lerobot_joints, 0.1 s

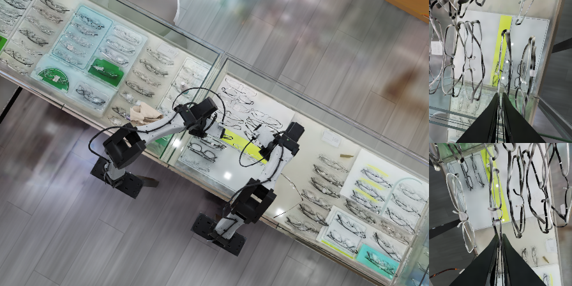R joints -7 118 86 -58 -15 -81, 386 -232 43, 3 25 -97, 96 -26 -4, 8. L joints -28 112 73 -36 11 51, 347 10 39, 14 -30 -94, -98 -18 -9, 8. Camera 133 -139 1522, 11 6 -99, 48 -88 0
{"right_j1.pos": -6.6, "right_j2.pos": 118.5, "right_j3.pos": 85.8, "right_j4.pos": -57.6, "right_j5.pos": -14.6, "right_j6.pos": -81.0, "right_grip.pos": 8, "left_j1.pos": -27.6, "left_j2.pos": 111.6, "left_j3.pos": 72.7, "left_j4.pos": -35.6, "left_j5.pos": 11.2, "left_j6.pos": 51.2, "left_grip.pos": 8}

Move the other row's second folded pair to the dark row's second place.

{"right_j1.pos": -6.4, "right_j2.pos": 118.7, "right_j3.pos": 84.5, "right_j4.pos": -56.5, "right_j5.pos": -15.2, "right_j6.pos": -81.9, "right_grip.pos": 2, "left_j1.pos": -27.6, "left_j2.pos": 111.7, "left_j3.pos": 72.7, "left_j4.pos": -34.2, "left_j5.pos": 10.3, "left_j6.pos": 50.7, "left_grip.pos": 4}
